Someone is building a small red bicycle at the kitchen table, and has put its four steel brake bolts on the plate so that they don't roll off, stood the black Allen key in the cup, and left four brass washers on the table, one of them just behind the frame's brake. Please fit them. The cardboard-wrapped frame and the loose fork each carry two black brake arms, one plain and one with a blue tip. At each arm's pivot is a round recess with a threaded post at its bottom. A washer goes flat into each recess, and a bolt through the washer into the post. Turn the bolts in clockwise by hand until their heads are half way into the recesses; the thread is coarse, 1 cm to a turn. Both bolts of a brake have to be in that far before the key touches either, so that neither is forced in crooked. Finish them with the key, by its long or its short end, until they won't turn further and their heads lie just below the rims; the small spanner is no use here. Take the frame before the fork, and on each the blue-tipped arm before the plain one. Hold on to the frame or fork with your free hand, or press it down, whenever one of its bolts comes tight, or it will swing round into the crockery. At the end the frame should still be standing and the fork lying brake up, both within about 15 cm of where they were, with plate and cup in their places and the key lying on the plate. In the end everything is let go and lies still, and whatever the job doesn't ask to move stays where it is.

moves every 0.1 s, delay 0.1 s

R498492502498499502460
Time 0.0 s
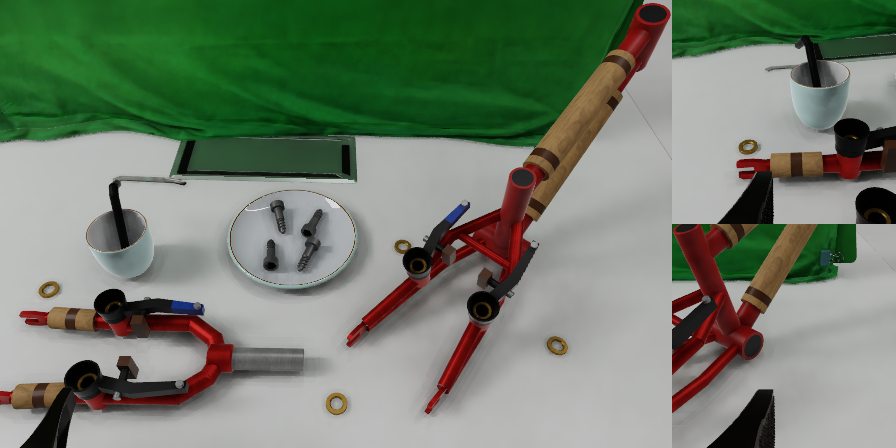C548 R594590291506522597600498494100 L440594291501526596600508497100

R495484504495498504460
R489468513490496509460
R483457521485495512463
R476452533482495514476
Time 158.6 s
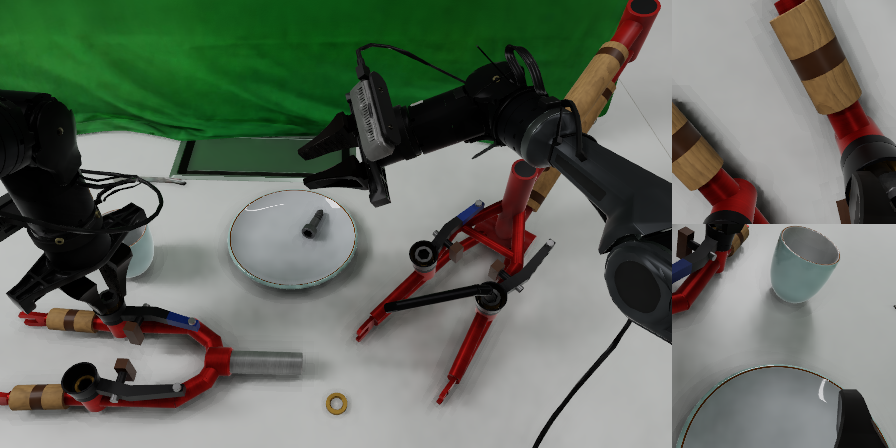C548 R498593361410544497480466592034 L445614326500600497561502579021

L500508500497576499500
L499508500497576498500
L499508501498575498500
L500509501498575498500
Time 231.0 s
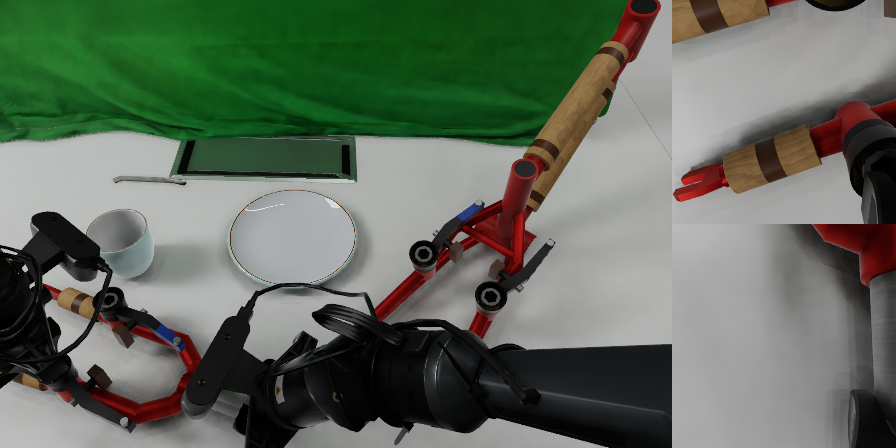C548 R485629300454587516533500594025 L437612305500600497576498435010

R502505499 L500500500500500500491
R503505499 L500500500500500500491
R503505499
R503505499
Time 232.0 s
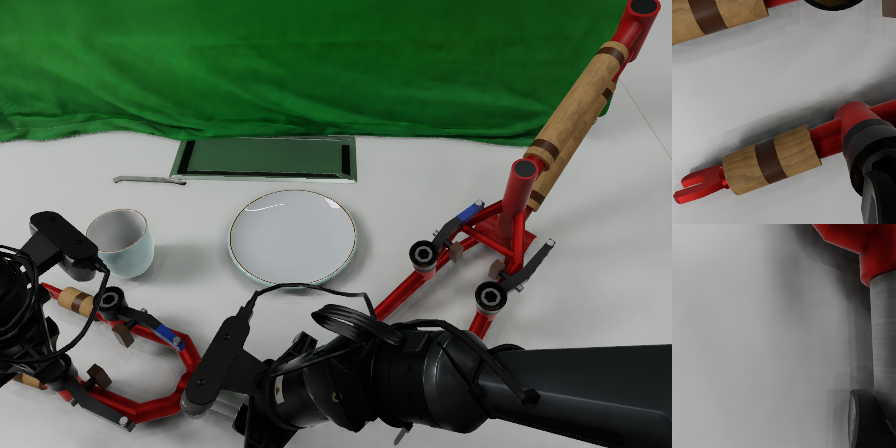C548 R485629300454587516533500594025 L436612305501600498579498439010

R503505499 L500487499500496500491
R503505499499500498525 L500481500501497500491
R503505499499500498525 L500476500503497500491
R506501498499500498515 L500477503504498501491
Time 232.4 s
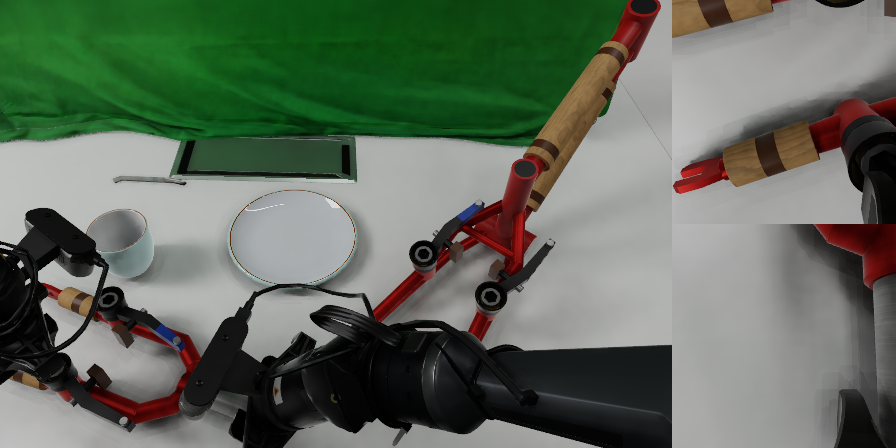C548 R485629300454587516533500594040 L436610305501600498580498440010

R510496498 L501481506504498501491
R518484496 L505486526508501504491
R526474494 L510489544512505506491
R542462498500504500500 L520491564517509507491
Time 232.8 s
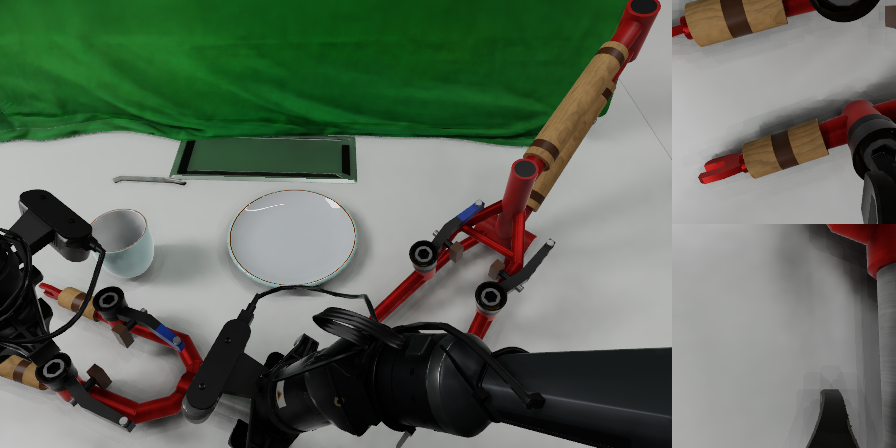C548 R487628299456588515533500594048 L436606309497600502579503438010

R552452503502508503500 L527492579521511508491
R564451515504514505500 L538490583524512506491
R571454524505518506500 L546487582525513505491
R573459534506521506500 L556486576524514502491
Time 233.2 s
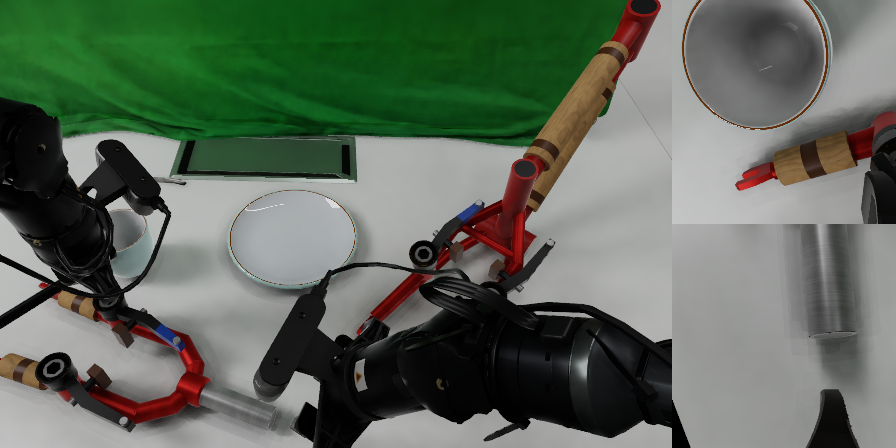C548 R505617300457588520542500591048 L445606332490597523566524429010

R571461540506522506500 L563486572524514501491
R570464544507524506500 L572491563523515499491
R570466546508525506500 L579495556521516497491
R571468548508526505500 L584503544518518496491
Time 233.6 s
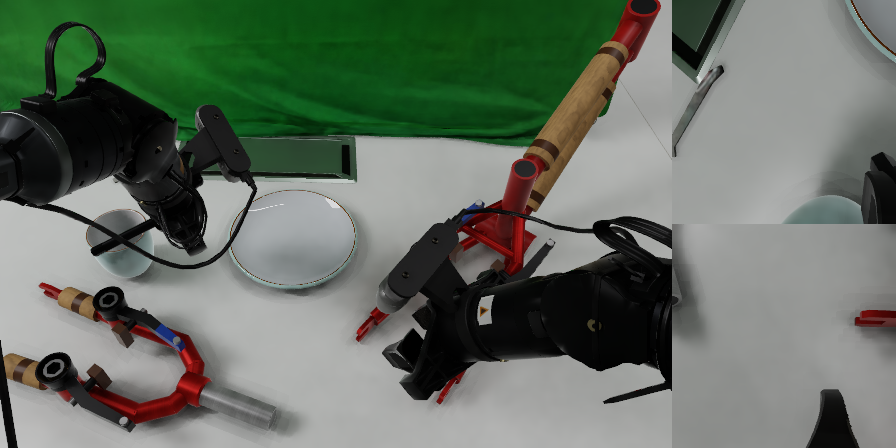C548 R529606314460584536565499576048 L465607354493589546550543425010

R572468549508526504500 L585508535516518496491
R573470549508526504500 L582517521512517496491
R573471549508525503500 L578522512510516496491
R573476551507524502500 L561518505507512496491
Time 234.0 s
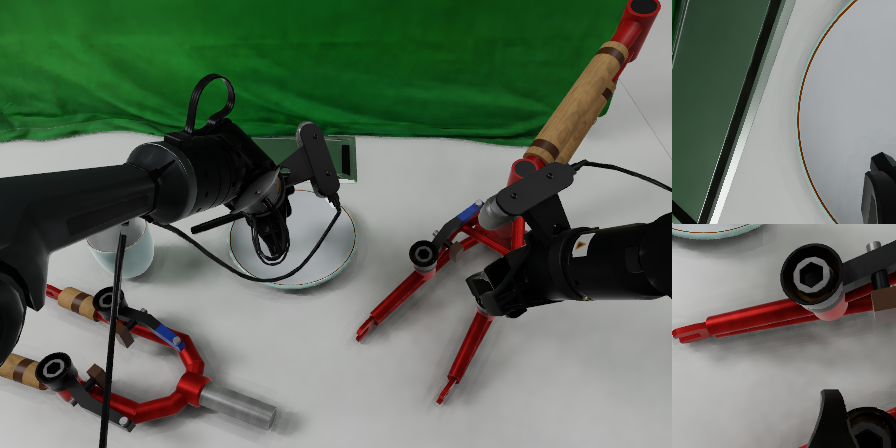C548 R553600331471581552585497552048 L491616364505582557532553421010

R572483552505523501500 L546511502505509496491
R568499552502520501500 L527499503504504495491
R564510553499518500500 L515491505503500495491
R547514543498513500500 L509487506503498495491
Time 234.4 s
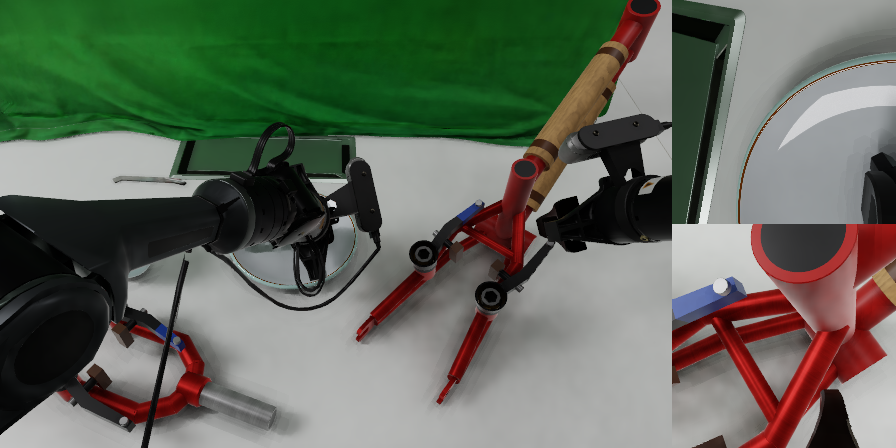C548 R577600349485579559596497528048 L503624363512581558522555419010

R531512532499508500500 L507487505502498496491
R516503517500504500500 L507487504502498496491
R508495509 L507487504502498496491
R503490505503501500500 L505489503502499497491
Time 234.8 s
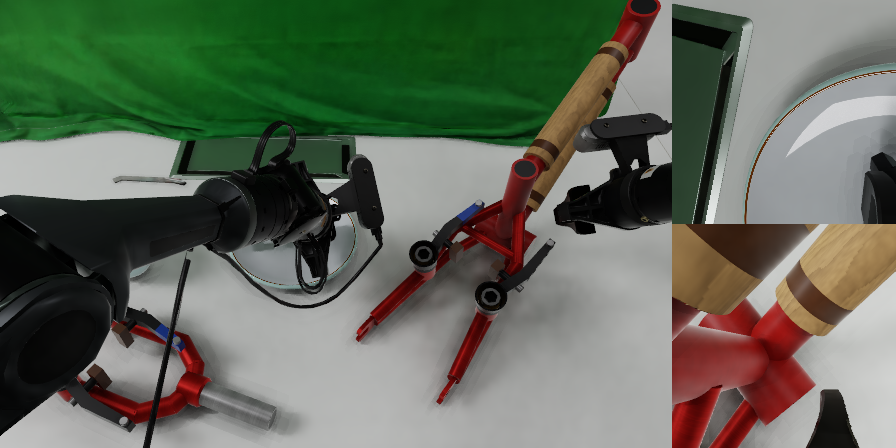C548 R586607358490582557598498519048 L504623364513580559523555420010

R502489503503501500500 L504492501
R502489503 L502494501
R502489503 L502495501
R502490502 L501496501
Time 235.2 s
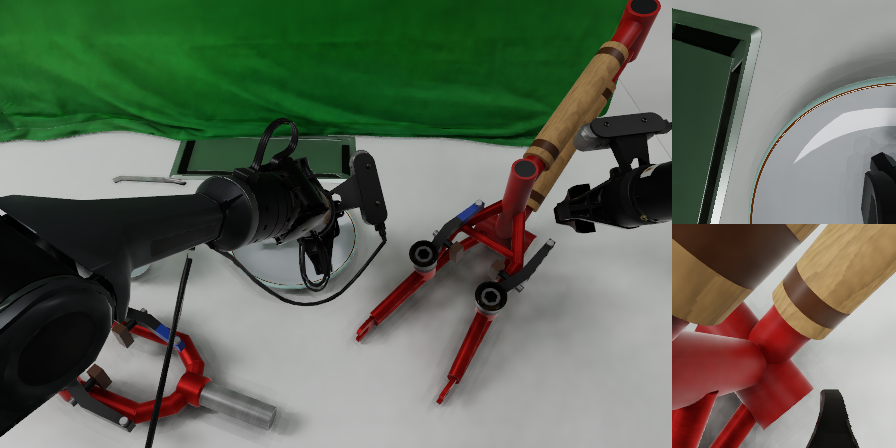C548 R587607358490582557598498519048 L505622365514579560525556421010

R502491502 L500498500
R502492501
R501494501
R500497500
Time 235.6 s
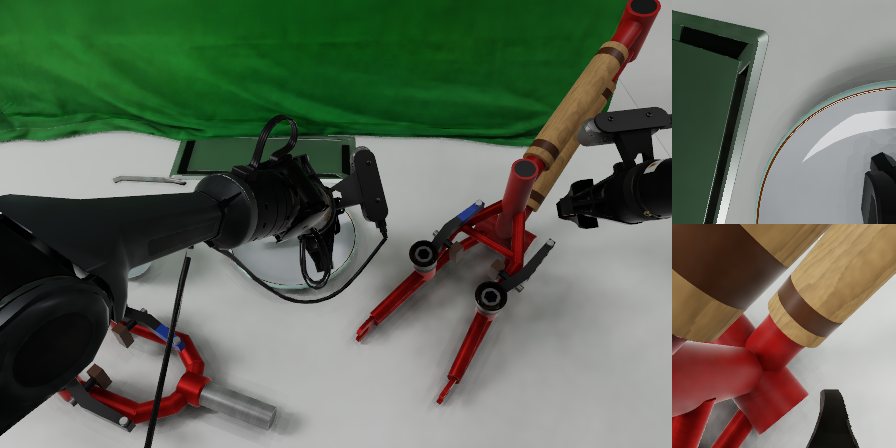C548 R587605359491581558598498519048 L505621365514579560525556421010

hold
hold
L500502500
L500503500
L499506500
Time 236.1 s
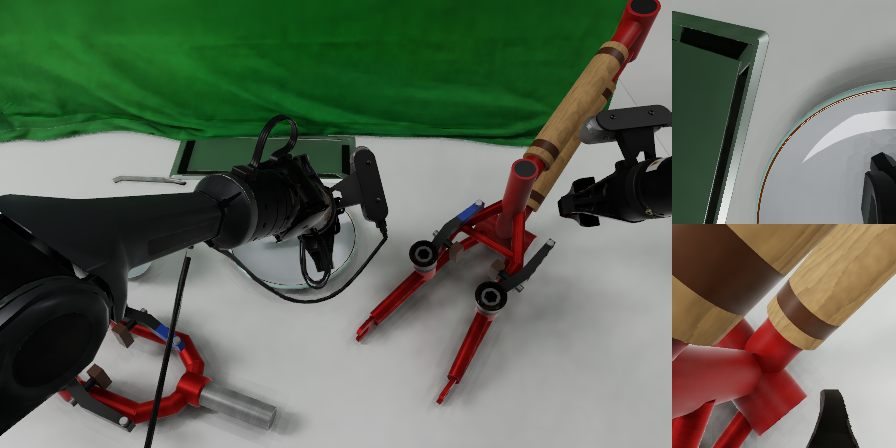C548 R587604359491580559598498518048 L505620365514578560525556421010

L499509500500499500491
L499510500
L498513499
L498516498
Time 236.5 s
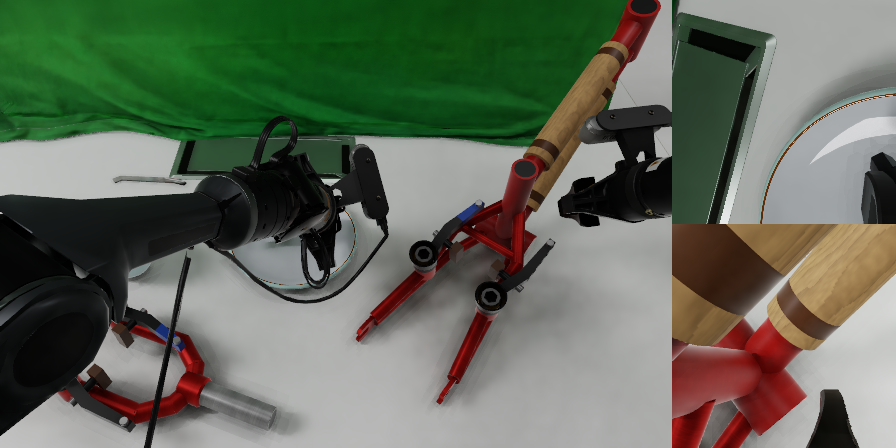C548 R587604359491580559598498518048 L505620366515577562527557422010

L498516498
L498517498
L498517498
L497515498
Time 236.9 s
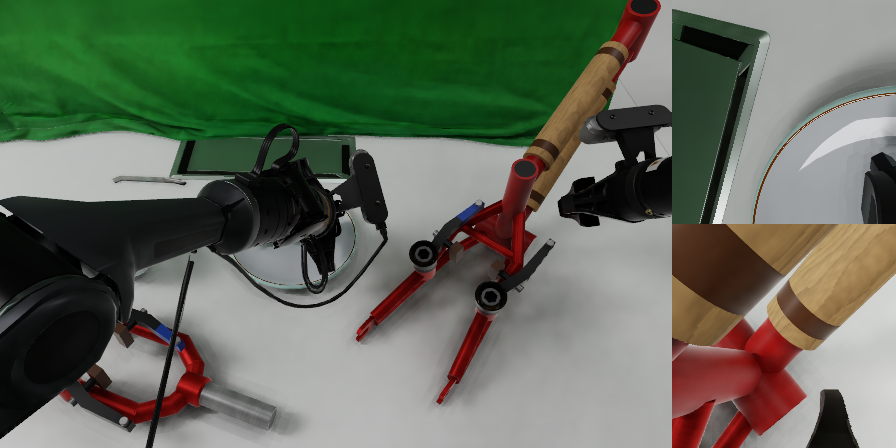C548 R587604359491580559598498518048 L505623366515577562527557422010

L497514498
L497514498
L497514498
L496514498497499501491
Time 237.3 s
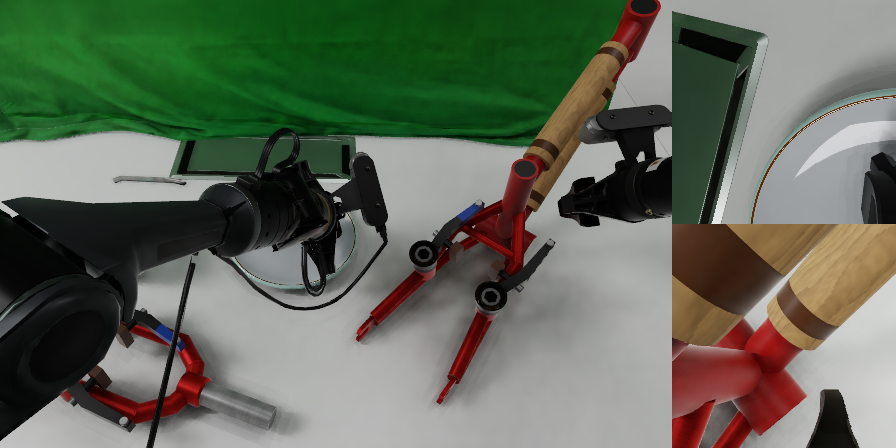C548 R587604359491580559598498518048 L506623366515577562527557423010

L496514497497499502491
L496514497497500502491
L496514497497500502491
L496514497497500502491
L500500500500500500491
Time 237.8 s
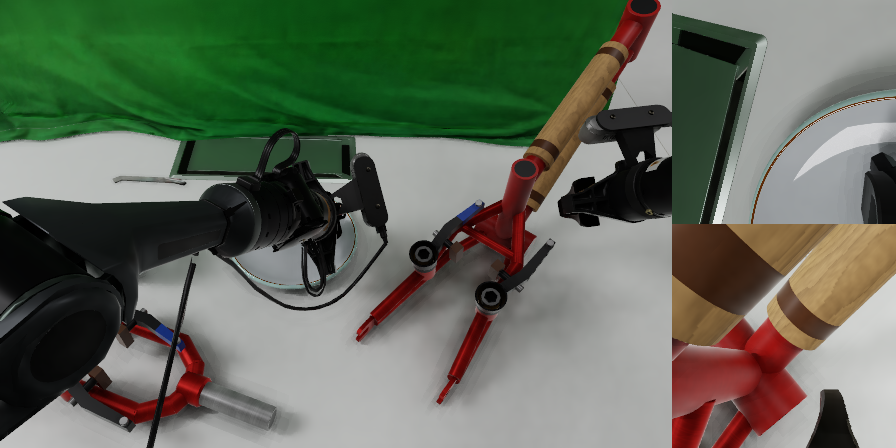C548 R587604359491580559598498518048 L506623366515577562526558423010

L500500500
hold
hold
L499501500500500500531
L499501500500500500531
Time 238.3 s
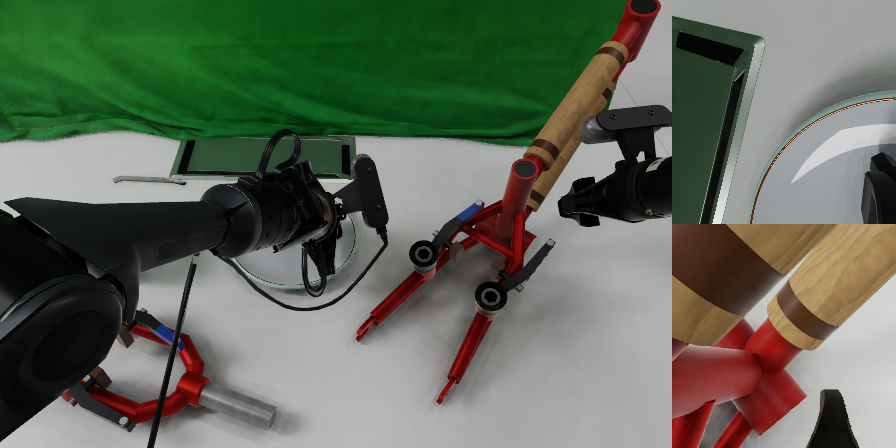C548 R587604359491580559598498518048 L506624366515577562526558422014

L499500500500500500522
L500497501
hold
hold
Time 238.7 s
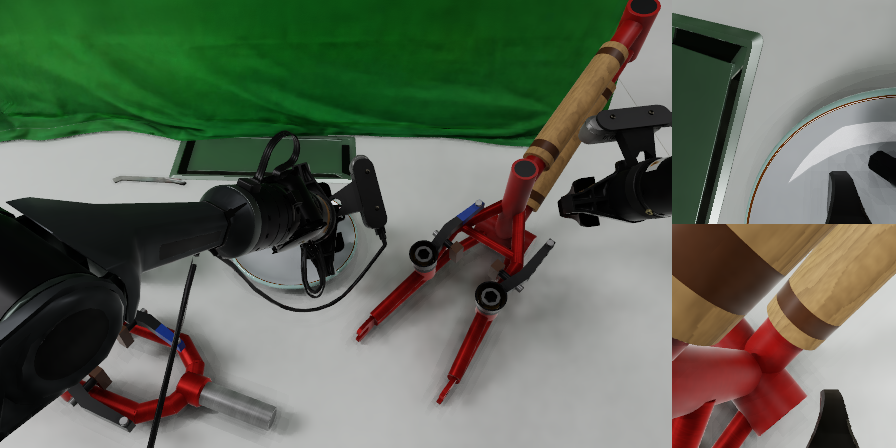C548 R587604359491580559598498518048 L506624366515577562527557422040

hold
L500497498
L499495497
L498491493
L498486490
L498481487
L498478486
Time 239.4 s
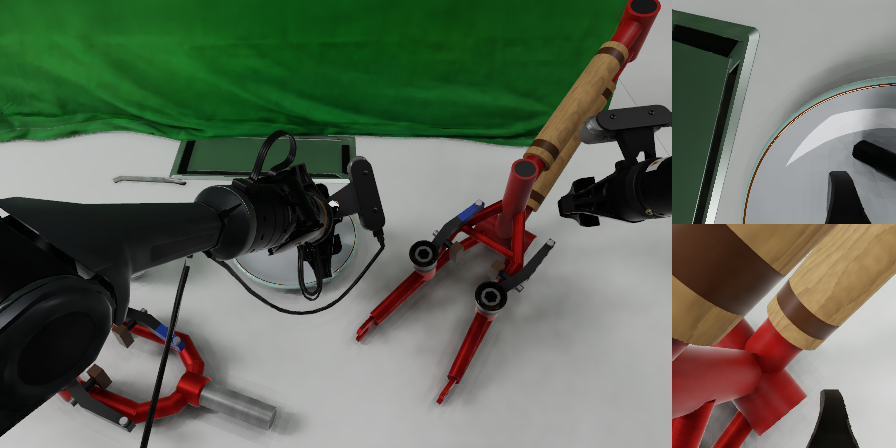C548 R587604359491580559598498518048 L505623364515577562526557422040

L496476484
L494474482
L492471480
L491468479
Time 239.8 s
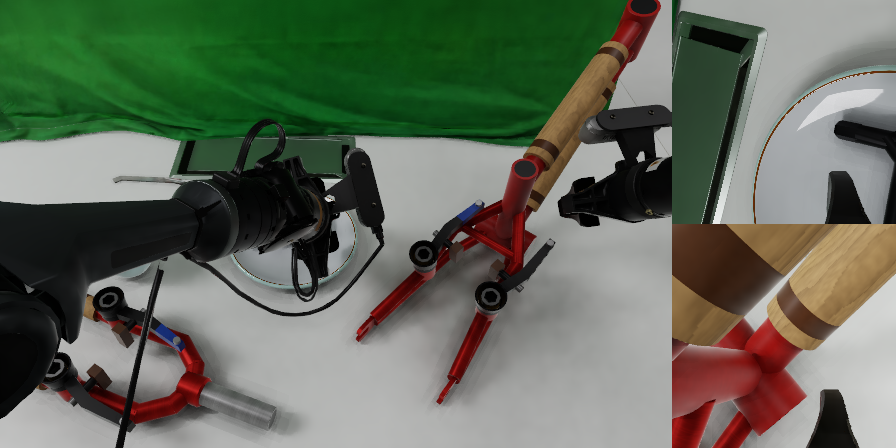C548 R587604359491580559598498518048 L503615359516577562526557422040

L492473482
L494480486
L497489491
L498494495
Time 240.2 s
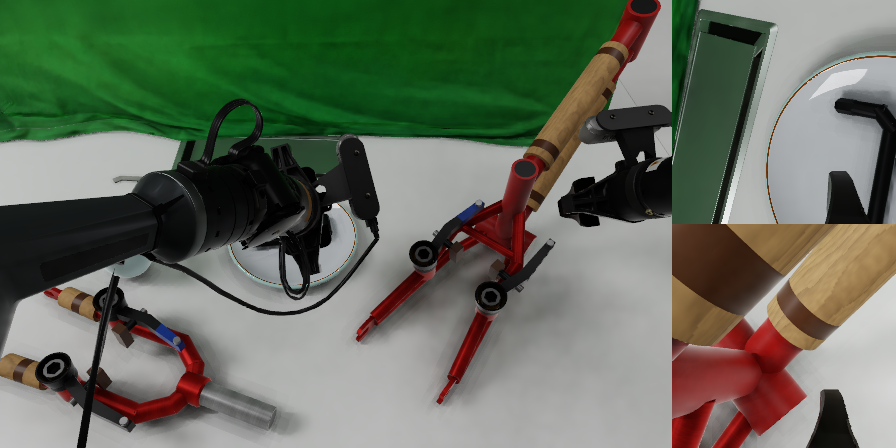C548 R587604359491580559598498518048 L501607355516576563527558423040

L499496497
L500497497
L500497497
L500496498
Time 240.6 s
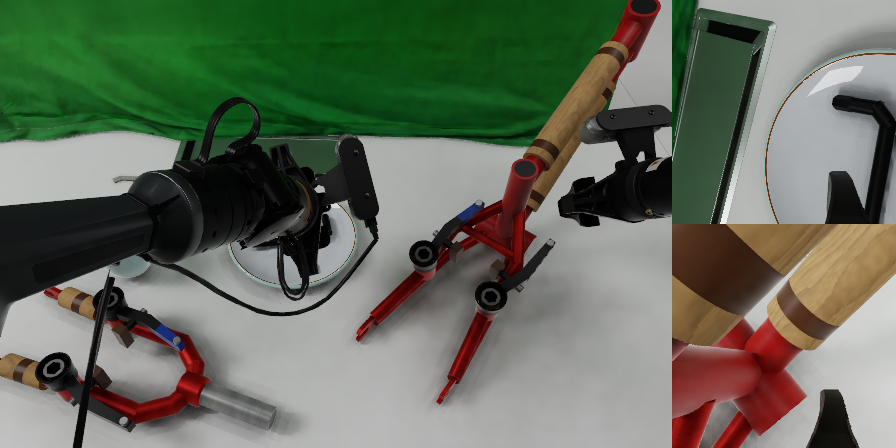C548 R587604359491580559598498518048 L501607354516577562526557422040

L500497498
L500498499
hold
hold
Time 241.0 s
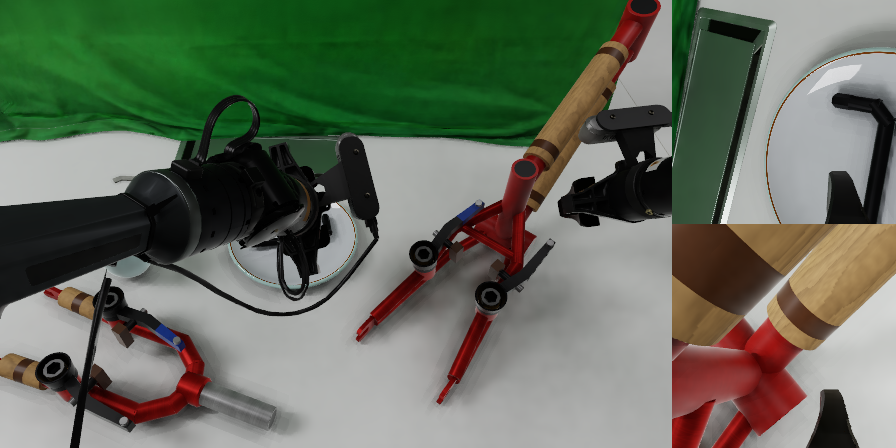C548 R587604359491580559598498518048 L501606353515577562526558423040

hold
hold
hold
hold
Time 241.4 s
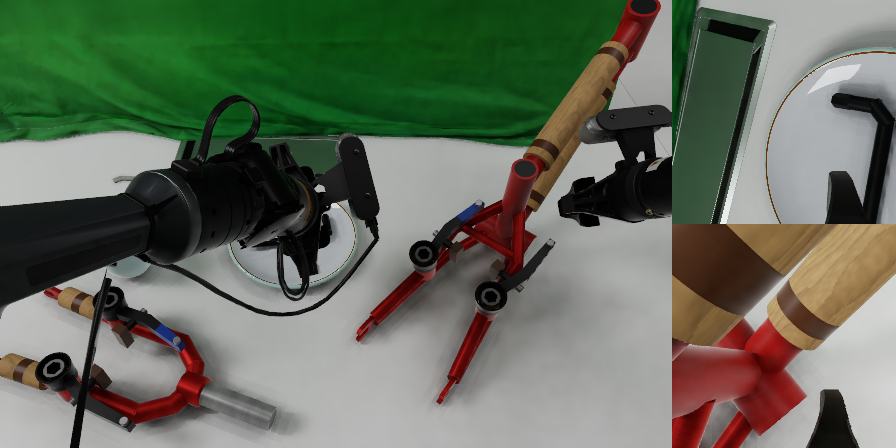C548 R587604359491580559598498518048 L501606353515577562526558423040

hold
hold
hold
hold
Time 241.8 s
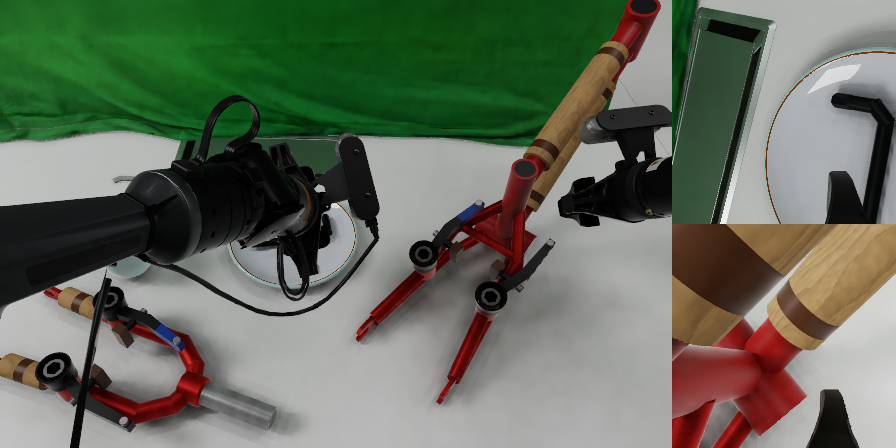C548 R587604359491580559598498518048 L501606353515577562526558422040

hold
hold
hold
hold
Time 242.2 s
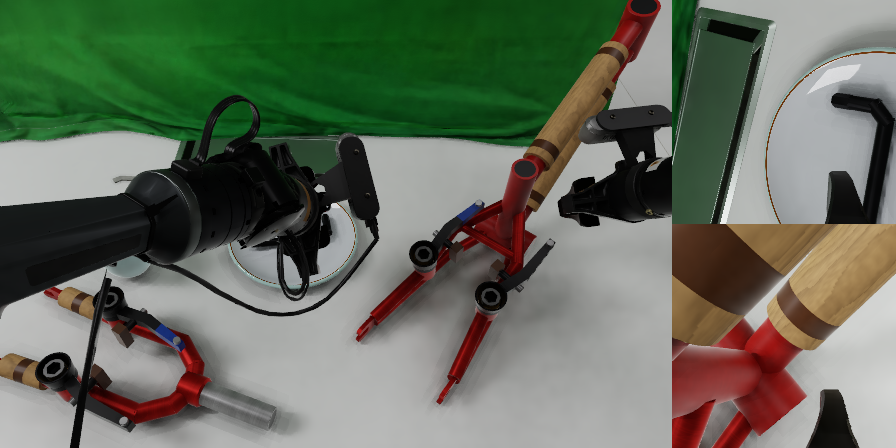C548 R587604359491580559598498518048 L501606353515577562526558422040

done
